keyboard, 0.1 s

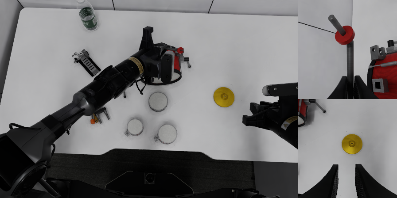R 286 596 143, -9 84 54, 99 3 11, 18. L 39 629 330, 56 50 67, 3 79 -61, 7. Camera 864, 0 96 27, 100 0 0

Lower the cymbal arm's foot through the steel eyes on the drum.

L> d8 r1 w4 k3 q2 l2 x7
